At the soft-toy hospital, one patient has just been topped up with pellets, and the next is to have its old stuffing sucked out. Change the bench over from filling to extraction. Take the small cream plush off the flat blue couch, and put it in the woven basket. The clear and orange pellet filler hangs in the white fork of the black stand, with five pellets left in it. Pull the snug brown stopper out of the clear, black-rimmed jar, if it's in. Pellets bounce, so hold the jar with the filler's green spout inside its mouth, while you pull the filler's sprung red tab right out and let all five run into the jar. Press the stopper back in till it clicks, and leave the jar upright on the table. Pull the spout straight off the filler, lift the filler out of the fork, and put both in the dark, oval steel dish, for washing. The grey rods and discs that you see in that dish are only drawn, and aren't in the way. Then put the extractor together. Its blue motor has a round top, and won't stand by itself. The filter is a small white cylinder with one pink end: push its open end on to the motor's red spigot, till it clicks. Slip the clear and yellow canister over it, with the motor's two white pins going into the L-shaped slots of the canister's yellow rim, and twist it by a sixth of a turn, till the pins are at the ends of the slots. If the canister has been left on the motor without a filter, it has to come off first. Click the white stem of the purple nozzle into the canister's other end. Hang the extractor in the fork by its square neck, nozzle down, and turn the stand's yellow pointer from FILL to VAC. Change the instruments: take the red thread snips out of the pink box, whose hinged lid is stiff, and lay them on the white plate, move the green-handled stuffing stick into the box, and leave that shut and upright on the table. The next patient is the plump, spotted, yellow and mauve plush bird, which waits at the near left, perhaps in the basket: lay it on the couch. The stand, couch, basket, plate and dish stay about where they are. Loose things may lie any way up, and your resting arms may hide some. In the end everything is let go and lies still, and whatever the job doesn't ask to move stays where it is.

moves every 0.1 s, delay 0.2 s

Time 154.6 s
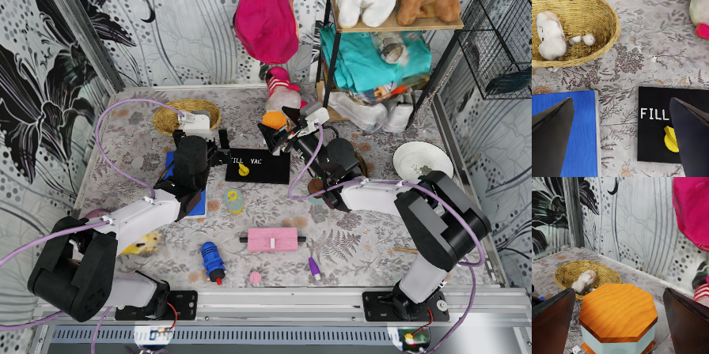C560 R501650380438469572576500566075 L459676381502525597600499498081

R497515502496499497500
R497515502496499497500
R497514502496499497500
R497514502496499497500
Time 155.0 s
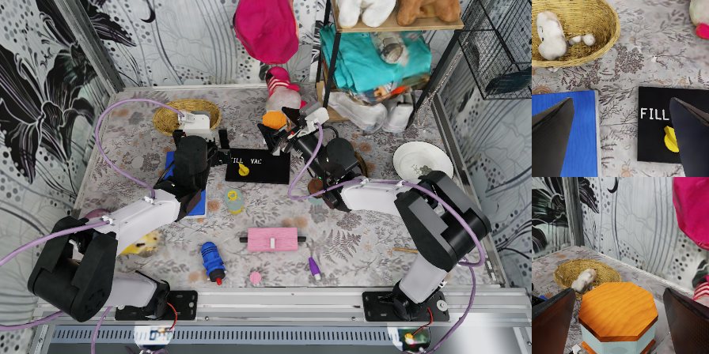C560 R501650380438470572576501566075 L459676381502525597600499498081

R497514502496499497500
R497514502496499497500
R497514502496499497500
R497513502496499498500
R498510502497500498500
R499506502
R500502501
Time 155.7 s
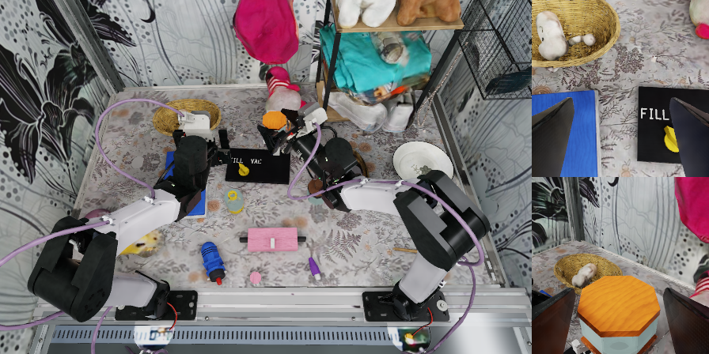C560 R501653380437474573575501566075 L459676381502525597600499498081

hold
R499500500500500501460
R499500500500500501460
R499500500500500501460
